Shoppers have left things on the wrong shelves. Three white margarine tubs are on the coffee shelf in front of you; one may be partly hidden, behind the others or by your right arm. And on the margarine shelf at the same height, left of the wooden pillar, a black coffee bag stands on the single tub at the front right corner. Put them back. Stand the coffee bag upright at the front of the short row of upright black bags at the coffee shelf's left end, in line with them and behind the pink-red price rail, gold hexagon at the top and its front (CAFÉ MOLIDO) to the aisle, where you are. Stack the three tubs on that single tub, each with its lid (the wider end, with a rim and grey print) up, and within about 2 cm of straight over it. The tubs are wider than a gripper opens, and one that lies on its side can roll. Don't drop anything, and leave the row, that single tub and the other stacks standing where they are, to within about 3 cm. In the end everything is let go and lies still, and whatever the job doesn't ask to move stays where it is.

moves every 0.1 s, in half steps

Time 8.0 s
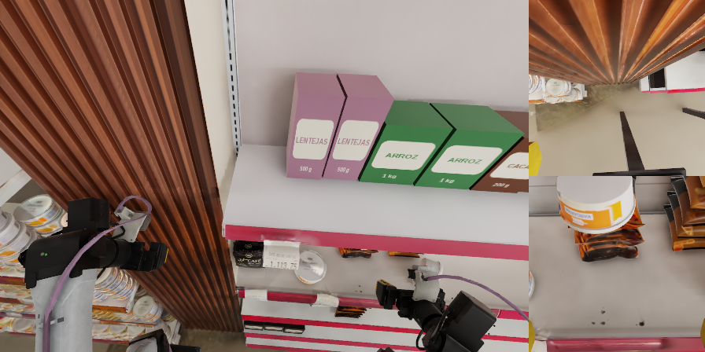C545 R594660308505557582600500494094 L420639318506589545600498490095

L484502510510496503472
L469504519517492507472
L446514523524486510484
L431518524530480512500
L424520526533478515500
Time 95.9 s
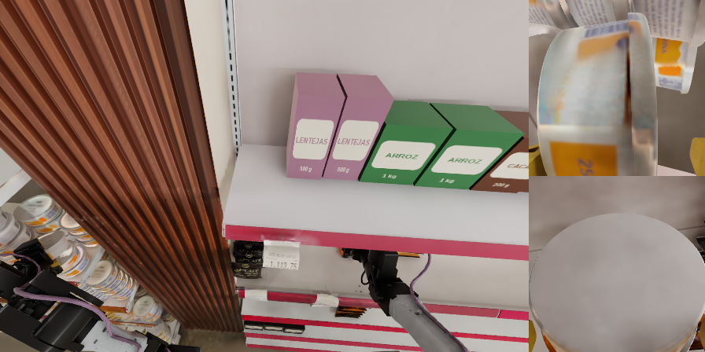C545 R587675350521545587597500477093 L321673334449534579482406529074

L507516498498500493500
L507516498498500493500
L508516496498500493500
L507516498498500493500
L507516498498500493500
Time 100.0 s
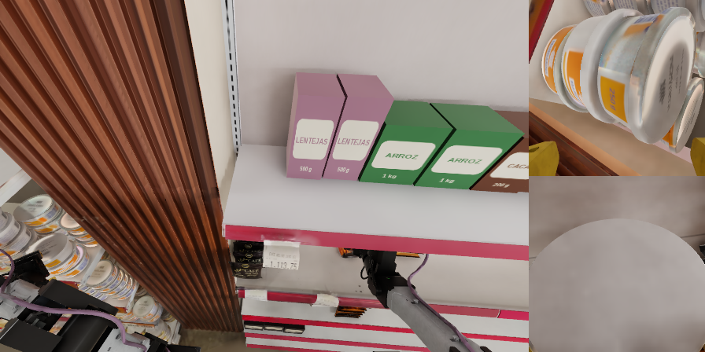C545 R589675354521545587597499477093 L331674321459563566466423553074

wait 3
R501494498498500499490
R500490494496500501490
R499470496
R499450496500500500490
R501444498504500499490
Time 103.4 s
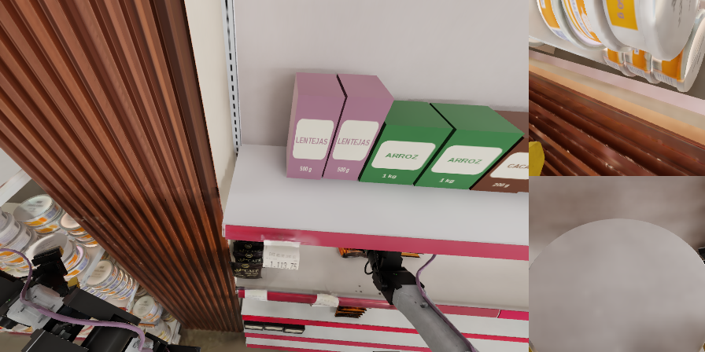C545 R589666354521544587597499477093 L349673323470560574473420554091

L599496513506528496500
L599492513508530496500
L595494512508528496500
R491502495500494500490 L597494512508530496500
R483502493502490501490 L599496511508530496500
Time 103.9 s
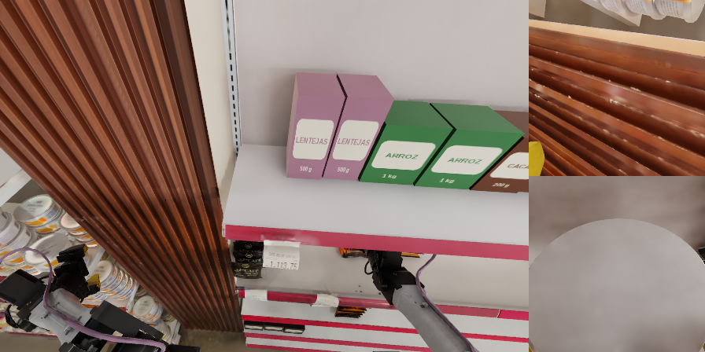C545 R589666354521544587597499477093 L366671325482556581481417553091

R478502491502486501490 L594496509508530496500
R466504483504480501490 L596496508508530496500
R455510475504474501490 L598496508508530494500
R451518470502472501490 L596498508508528494500
R443524467500468500490 L597496506508530494500
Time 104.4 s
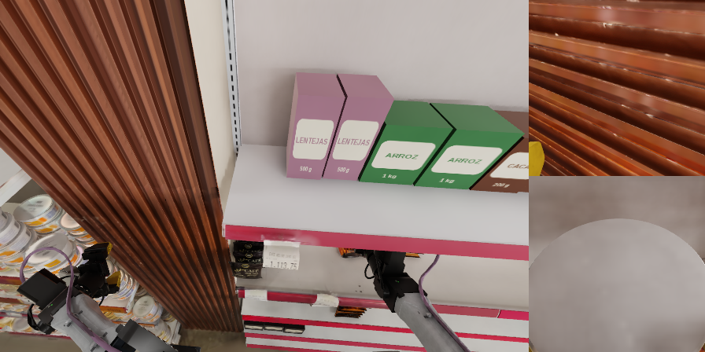C545 R584664352512540591599502486093 L384670327496552586490415551091

R440524466500466500490 L597496504508530494500
R441524466502468501490 L591496504508530494500
R440522464502466501490 L596496502509532492500
R438522463503466499490 L599494500509532492500
R440520466501466498490 L593496498509532492500
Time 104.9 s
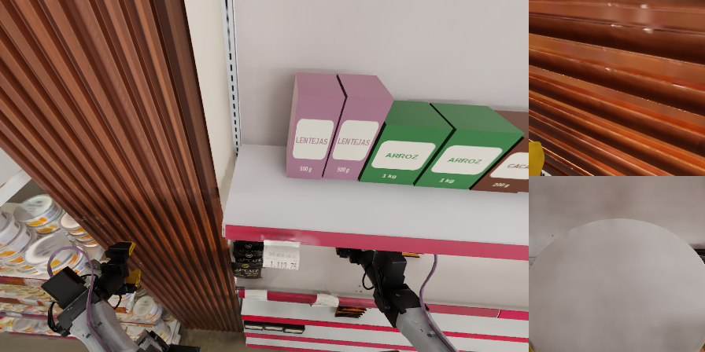C545 R574665346496538593600503503093 L401668328513546588499412547091

R438520465501466498490 L595494497509532492500
R436520465500464500490 L594494497509534492500
R440524464498466499490 L590496495507532492500
R439526461498464499490 L591494491507532492500
R438528459496464499490 L592494488507534490500
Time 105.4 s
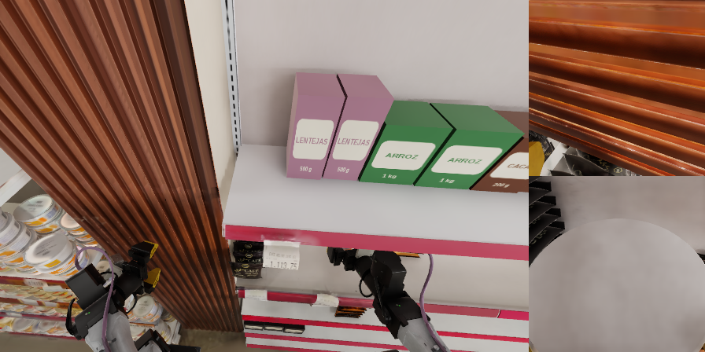C545 R564663342479534592598504520093 L418667327531541586509409540091

R440528460496464499490 L586494488506532489500
R432528455496460499490 L582492487506532489500
R426530449496456499490 L580492486506534489500
R418532442496452499490 L583492483505536491500
R415532439497448497490 L583488483509536492500
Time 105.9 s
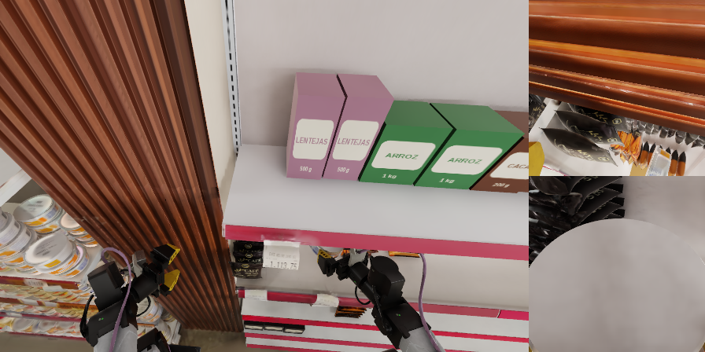C545 R552661335459529586591504542093 L435666325552535578515407532091

R415532437497448497490 L581484482508536494500
R418532436497448497490 L578484481511538493500
R418532434497448497490 L576482480510538495500
R421530432499448497490 L574484478510538495500
R423528431499448497490 L578480475510538495500
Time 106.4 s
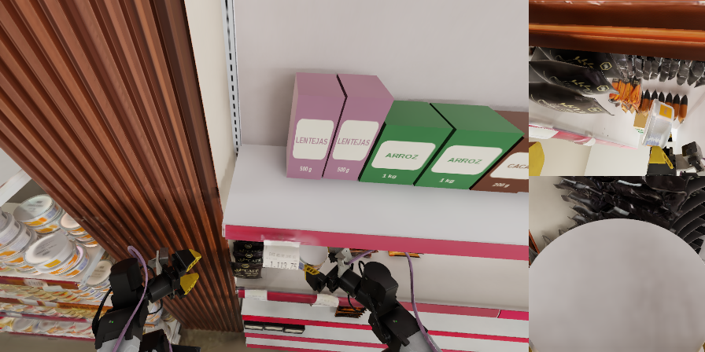C545 R537661326436528571575504566093 L452664320573530562521405522091

R425524432500450500490 L573480475512536495500
R425518432502450501490 L571480477512536495500
R427518432504450501490 L567482480512534495500
R429520433503450499490 L568480478514532496500
R431520434503450499490 L568482478512532495500
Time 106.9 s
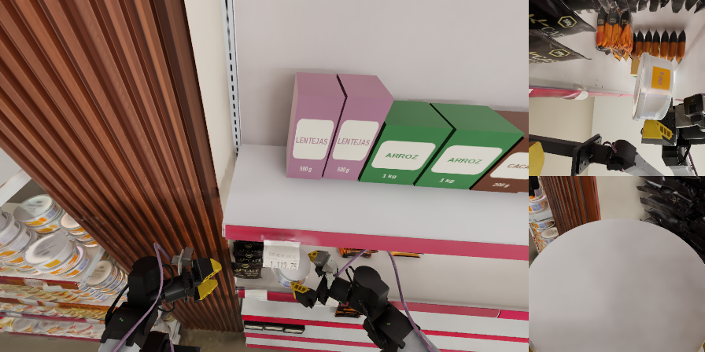C545 R523661315418525551554503584093 L469661312589523538522403508091

R438520438503454499490 L565482481512528495500
R450516448503460499490 L557484487512524495500
R462512456502468501490 L545486491511518497500
R472508468502476501490 L535488495509512497500
R479506472502480501490 L528488497507510498500
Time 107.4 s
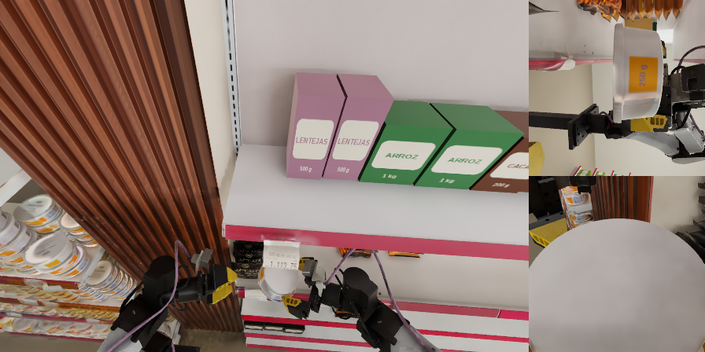C545 R515662309410526536538503592093 L479659306596520521520402500091

R484506478502484501490 L526492498507508498500
R487508481503486499490 L521494499504506499500
R487508481501488498490 L519494500504504499500
R489508482501488498490 L516494501504504499500
R490508484501488498490 L511496504
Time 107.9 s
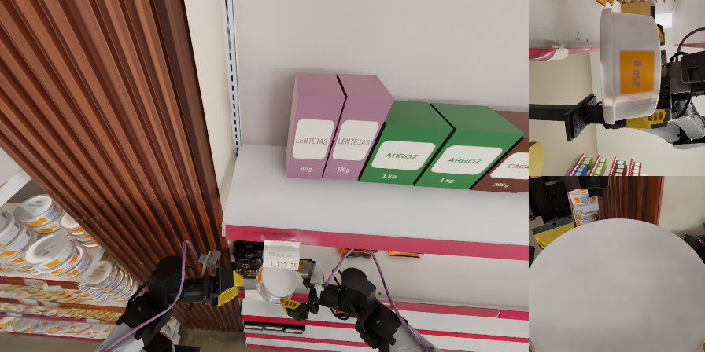C545 R514662307409525534536503593093 L483659304597519515520402497091

R492508487501490498490 L512498502502502501500
R494508487500490500490 L511498499500502500500
R494504487500490500490 L510498501
R494504487500490500490 L504498506
R495506488500492500490 L504498508
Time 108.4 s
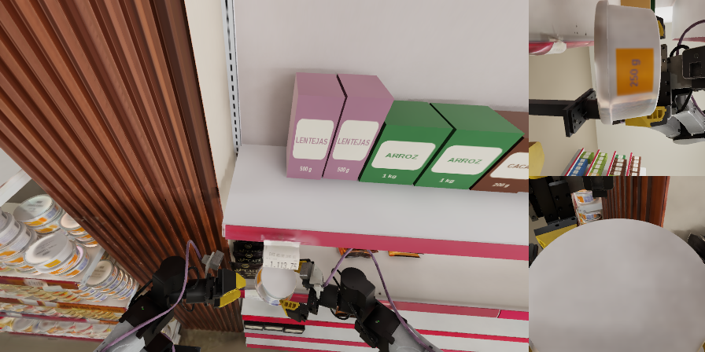C545 R513663307409526532534503594093 L485659303597519512520402497091

R497504491 L502498507
R498504493 L502498507
R499506496 L501498509
R501506498 L502500507
R501508498 L501498504
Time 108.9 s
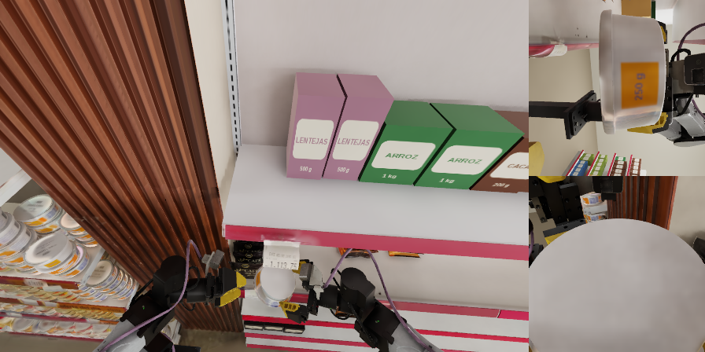C545 R512662306408525530531502595093 L485659303597519513520402497091

R502508501
R502508501
R502508501 L500496500
R502508501 L500496500
R502508501
R502506501
R502504501
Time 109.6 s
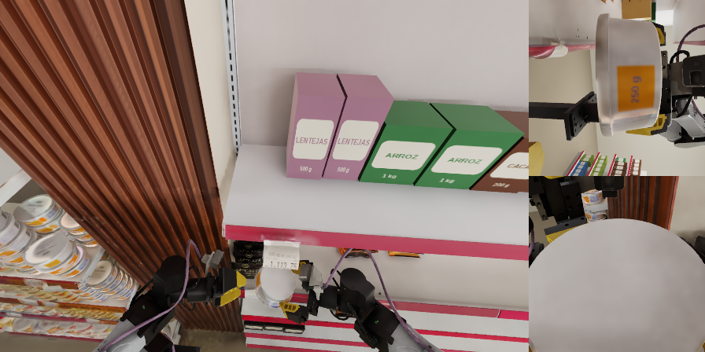C545 R512663306408525530531503595093 L485659304597519513520402497091

hold
hold
L511494506504498499500
L523494514505496497500
L543498516
L552502521503496499500
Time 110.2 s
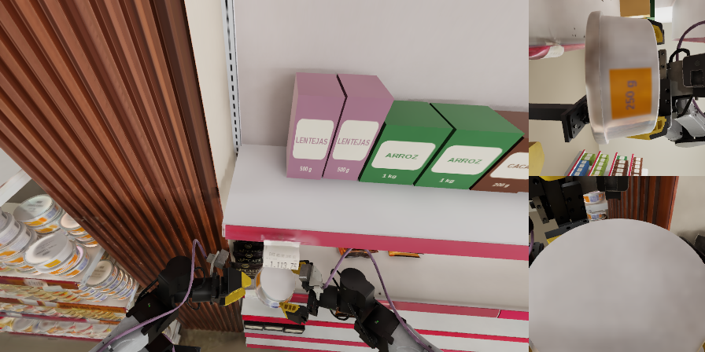C545 R513663306408525530531503595093 L490660304597519512520402496091

L542500520
L534494524504492499500
L531490521505492497500
L532484519506494496500
L529490516506496496500
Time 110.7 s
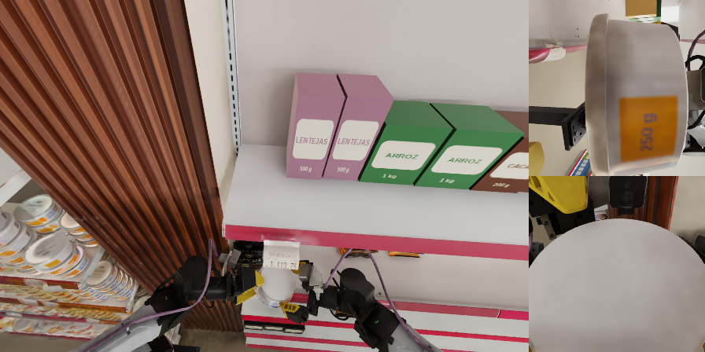C545 R513663306408525530531503595093 L497662305597521512522402497091

L522490516503494497500
L520490511
L518492508503498499500
L518496508
L517500507
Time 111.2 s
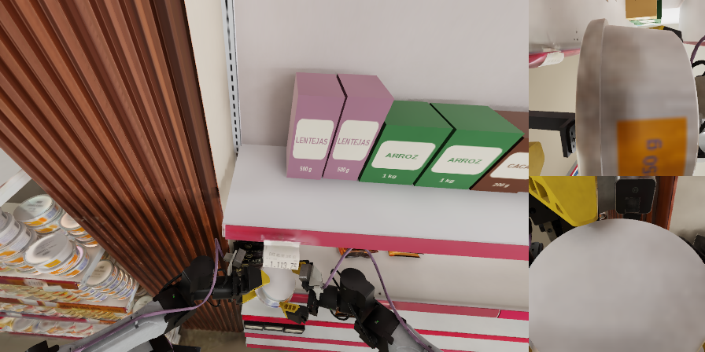C545 R513663306408525530532503595093 L501663306597522512522403497091

L513498504
L507494504
L504494506501498498460
L502494507500500500460
L503496505500500500460
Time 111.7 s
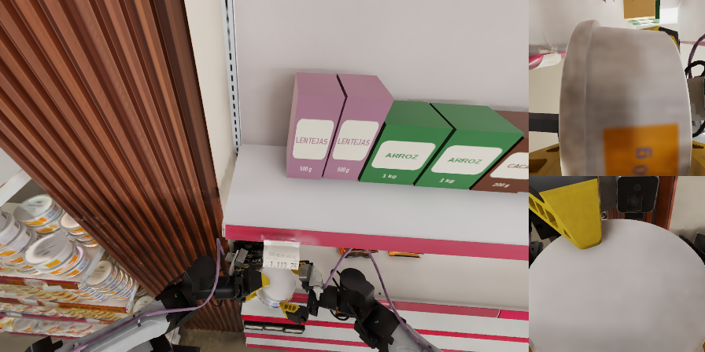C545 R513663306408526530532503595093 L502662306597521513521402496051

L501500504497500501460
L501504503497500501460
L501504503497500501460
L502502501497500501460
hold
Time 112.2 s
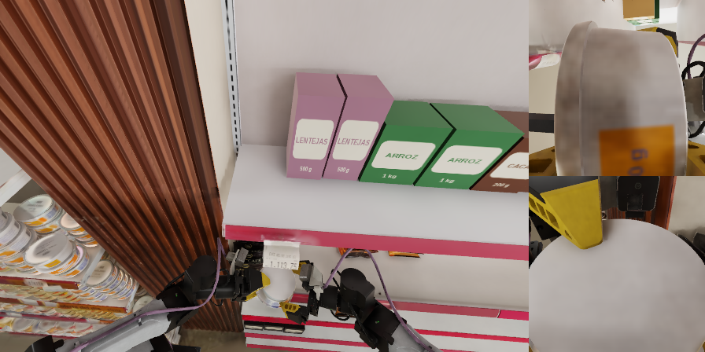C545 R513663306408526530532503595093 L502662306597520513521402496049

hold
hold
hold
R498498499500500500514
hold
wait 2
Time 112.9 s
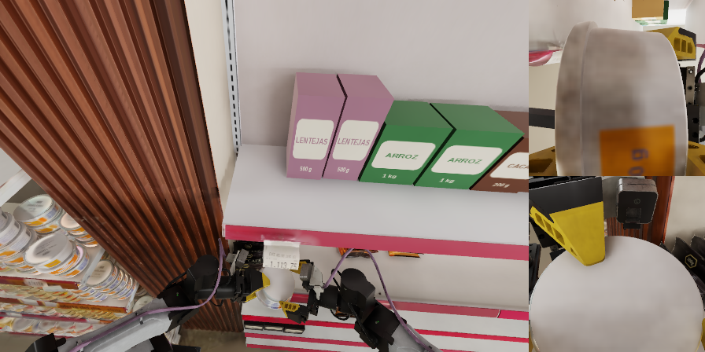C545 R513662306408524531532502595093 L502665306596525512525403501048

L500484500508500494490
R501510498 L502476501511500491490
R517518487492494493500 L502474501511500491490
R531524474490492491500 L501476503511500491490
R557520466490492493500 L494482498511502497490
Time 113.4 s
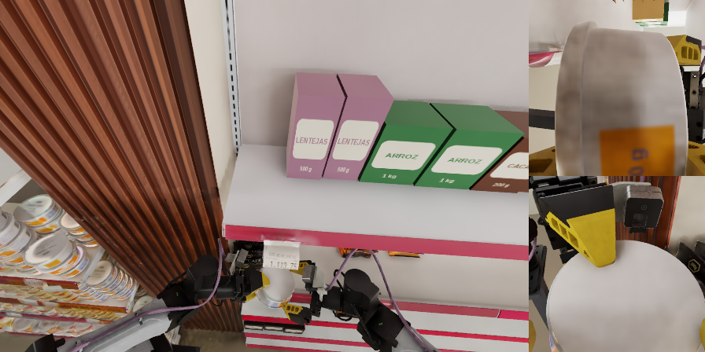C545 R515660304407523529530501595093 L502664307596524513524403499048

R572522464490494493500 L491492495510504503490
R575530463488494492500 L488502492508506509490
R554544463485492489500 L490512491503506511490
R534550471482492490500 L479504493505504516490
R523550482482496490500 L471494493509504518490
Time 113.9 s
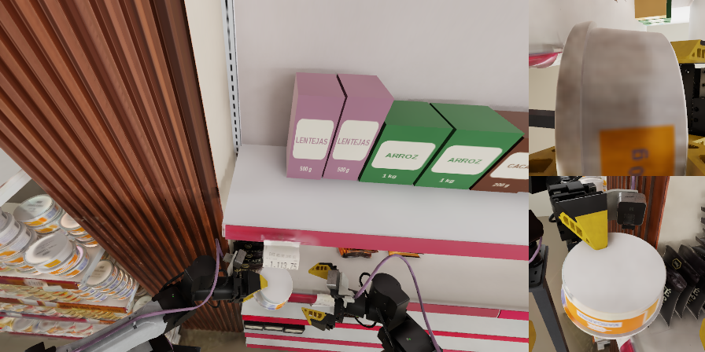C545 R526656301407520530530497595093 L499664306595527514528404494048

R518542489483500493500 L466484493513504517490
R517534493487502494500 L471488491512506516490
R514532494489502494500 L478502489505506516490
R509534497487500494500 L482508490501506515490
R508534496487500494500 L485504493501504511490
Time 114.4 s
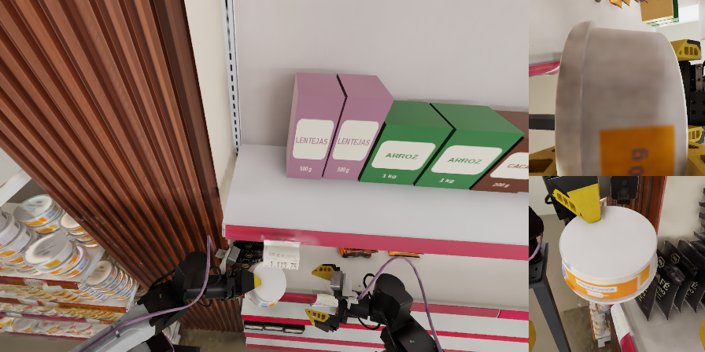C545 R528657300407520531531497595093 L495660306594531516533407487048

R506534496487500494500 L487494496502504507490
R505534497487500494500 L489486496503504503490
R505532497489500494500 L490484497
R505532497489500494500 L494490494
R503530497489500496500 L496494492
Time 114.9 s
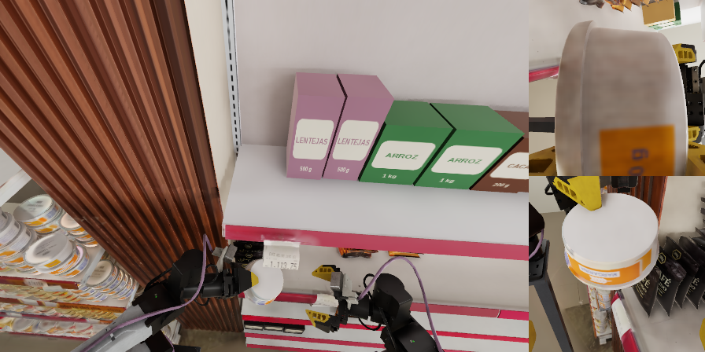C545 R529658300407522530531498595093 L493659307593532518534407485048

R501526496490500497500 L499498491
R501518498492500498500 L498496493
R500506500 L498496493
L498496493
L500496494
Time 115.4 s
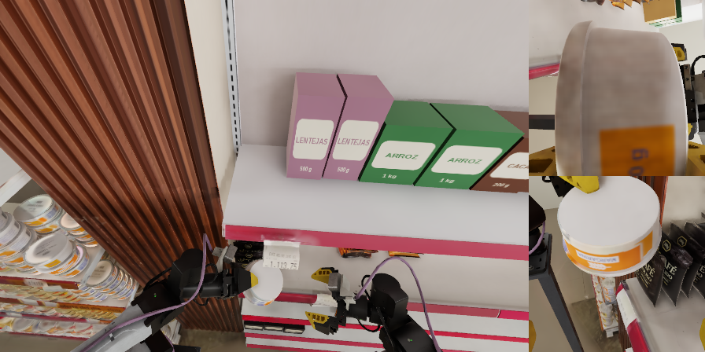C545 R529661300408525529531502595093 L493658306593532517535407485048

R500496500 L499498496
R500496500
R499496502
R500496500
R499496502
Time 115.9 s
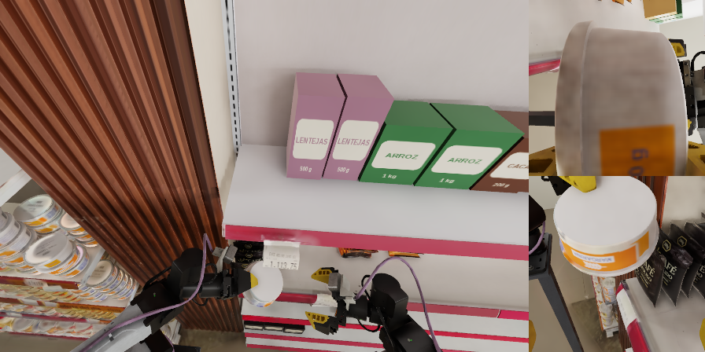C545 R529661300408525529531502595093 L493658305593533515535408485048

R499496502
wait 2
L488510498503498509490
L476520496503496518490
L455522496508494526490
L439520499513492531490
R500496500 L428518502516490537490
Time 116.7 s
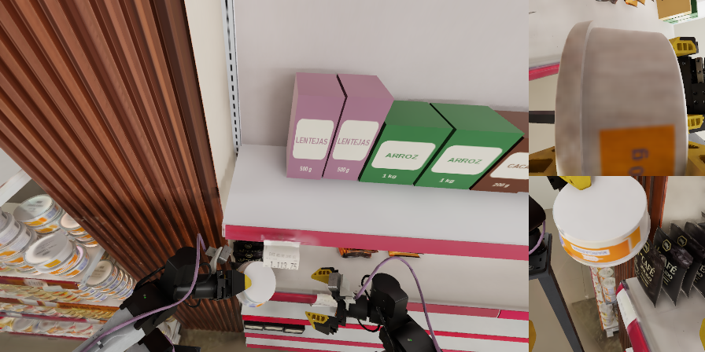C545 R529661300408525529531502595093 L487658305590540519544412481048

R500496500 L423522498516490541490
R500496500 L417526496513492544490
R500496500 L414530493512492546490
R500496500 L414530493512494548490
L413530489512496548490
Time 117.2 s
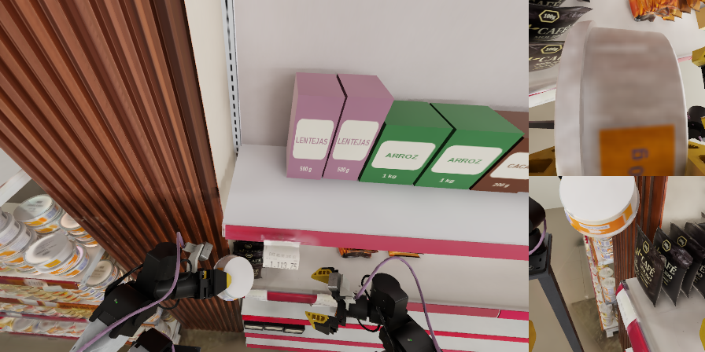C545 R529661300408525529531502595093 L472656307577555532563427474048

L413528489509496549490
L413528489509496549490
L414526487507498551490
L414526487507498551490
L414526487505500550490
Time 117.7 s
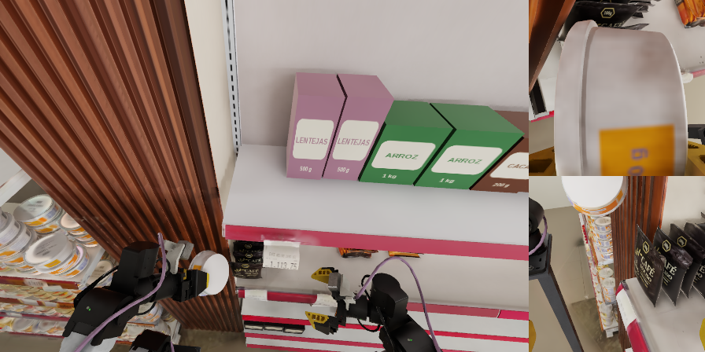C545 R529661300408525529531502595093 L456654309559567545581449471048

L415526489503500549490
L415526489501502551490
L417524490499502550490
L417522490497504549490
L416520492497504549490
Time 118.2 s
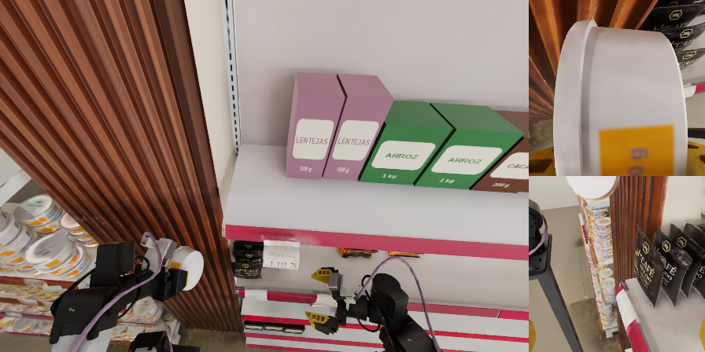C545 R529661300408525529531502595093 L439654311535576554593476472048

L416518492495506547490
L416518494494508546490
L416516494494508544490
L418516495492510544490
L416514494493510542490
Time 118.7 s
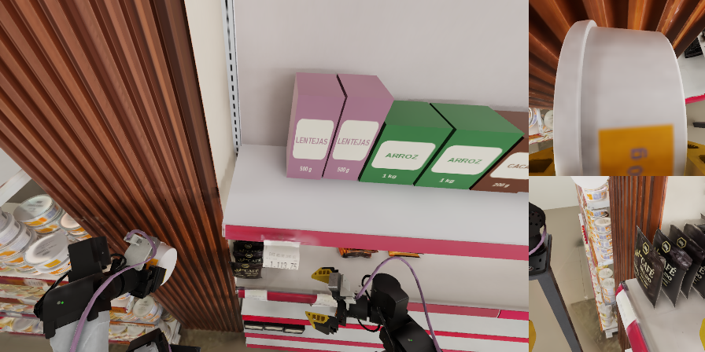C545 R529661300408524529531502595093 L421653313512581558597504474048

L416514494493510542490
L419512497492508539490
L418510499494510538490
L413506502495510536490
L413506502497508535490
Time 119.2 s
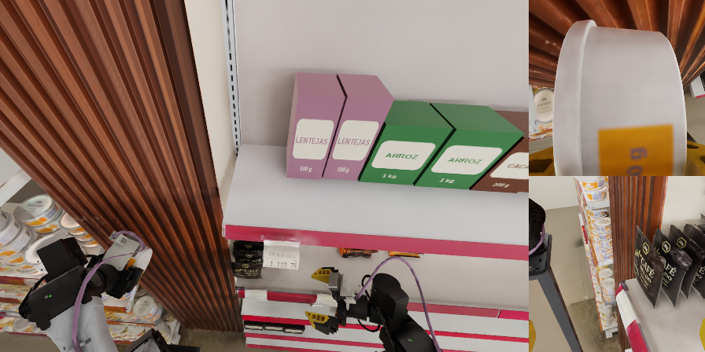C545 R529661300408524529531502595093 L404652313492581558593528474048

L415504504497510535490
L415502504497510535490
L418504505498510533490
L416502507500510532490
L413502508500510532490
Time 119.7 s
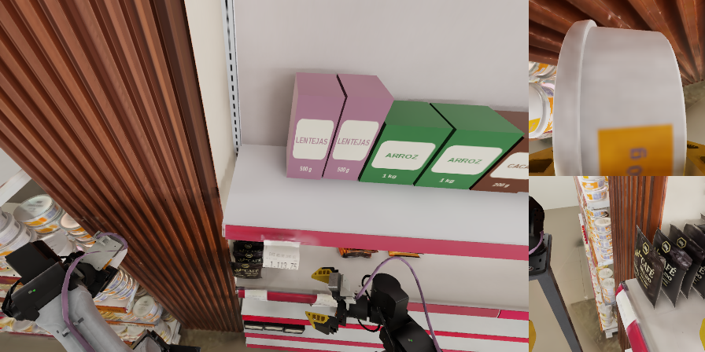C545 R529661300408524529531502595093 L386652314476578558584547472048

L420502508501510530490
L421502510503512528490
L420504514505514529490
L424506513504512527490
L423510517506514527490
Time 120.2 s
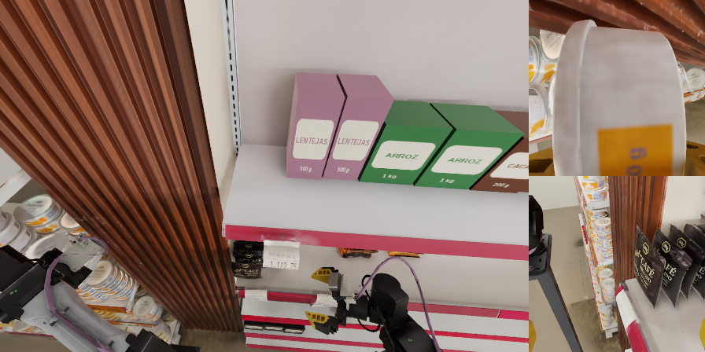C545 R529661300408524529531502595093 L369649314462570560571564470048

L422512519506514527490
L427514517505512525490
L424514522506512527490
L421512525507512530490
L427512525508512528490
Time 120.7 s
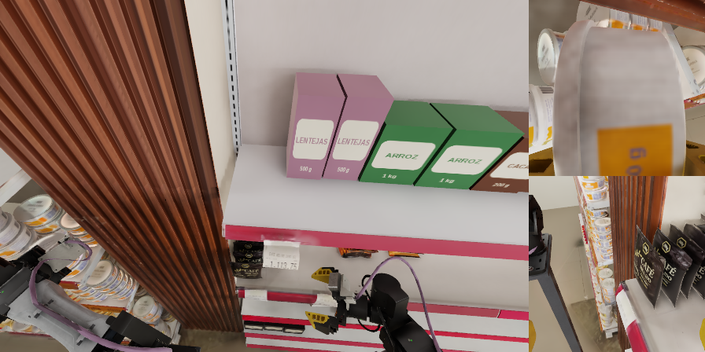C545 R529661300408524529531502595093 L352649317452560564555577468048

L423510530509512530490
L422508534510514533490
L430506534510512528490
L436508536510512528490
L444506537510512526490
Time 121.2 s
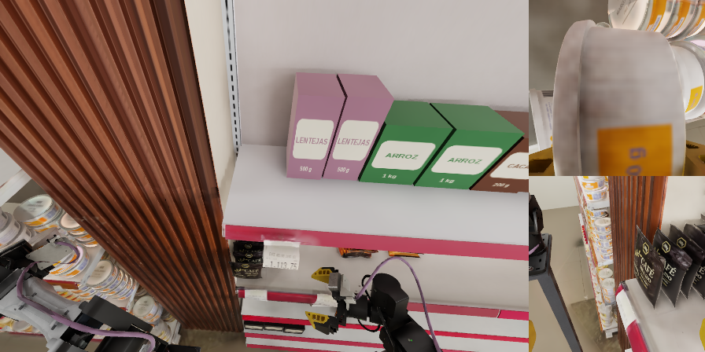C545 R529661300408524529531502595093 L338649322446548569537587469048

L451506535509512524490
L459508531508510520490
L474508523506508514490
L481510521507506511490
L485512520506506508490
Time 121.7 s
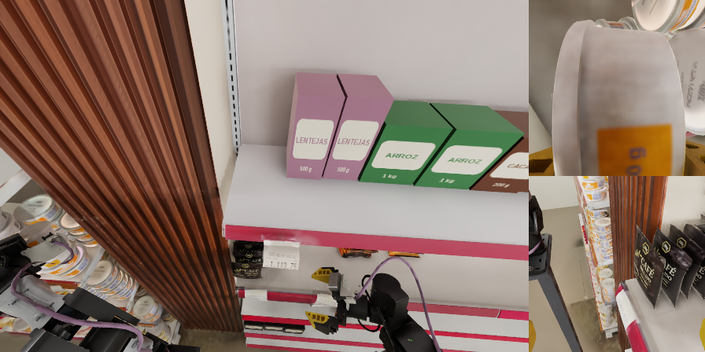C545 R529661300408524529531502595093 L330648326444538573524592470048

L488518519505506504490
L489524520
L491524520502504501490
L494520517
L495518515
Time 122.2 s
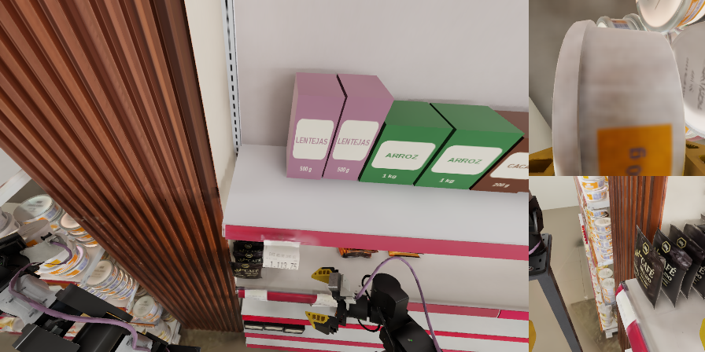C545 R529661300408524529531502595093 L327650328444536574521593471048

L496520513
L498520512
L501520511
L503518509
L503518509
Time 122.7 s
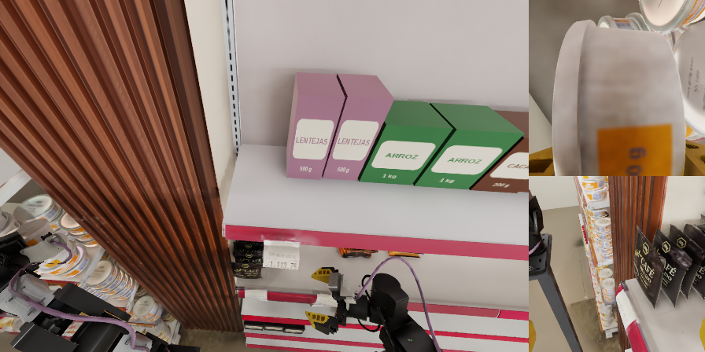C545 R529661300408524529531502595093 L326650329444535575520594471048

L504518508
L503520503502502494490
L502516501502500494490
L503508499
hold
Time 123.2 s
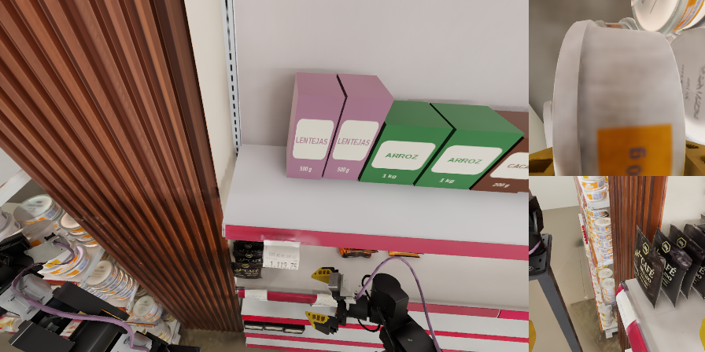C545 R529661300408524529531502595093 L326653329445536575522593471048

hold
L502496501
hold
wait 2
L490502505
L482506511501500504490
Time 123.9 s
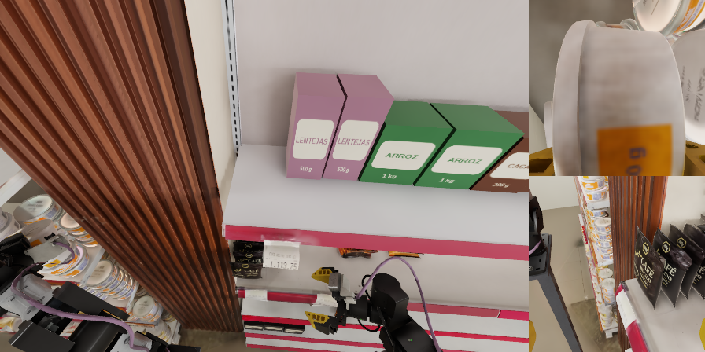C545 R529661300408524529531502595093 L326653330445536575522593472048

L474522517
L471532518
L476532517
L481528515
L484522512
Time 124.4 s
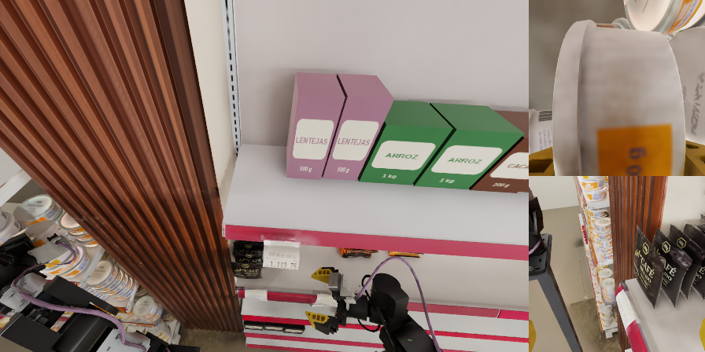C545 R529661300408524529531502595093 L323659333446535576521594472048

L485518508
L488520505498496499490
L489522503
L491524503
L491524501
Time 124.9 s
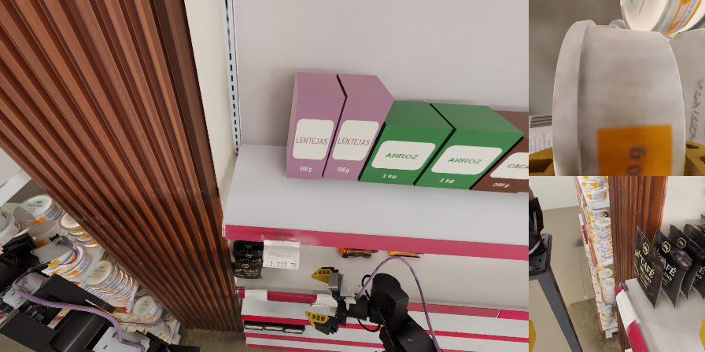C545 R529661300408524529531502595093 L322661334446534577521594472048

L492524499
L492518498
L492512498
L492510498496496499527
L492510498496496499527
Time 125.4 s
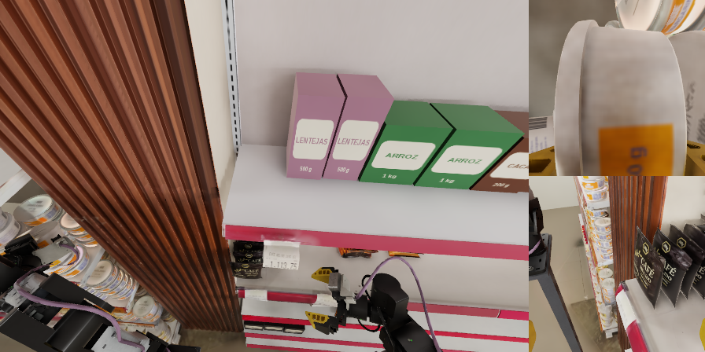C545 R529661300408524529531502595093 L322662334446534577520594473062

L492510498496496499525
L492514498495496496500
L495516496495496496500
L495516496496496494500
L497514497496496494500
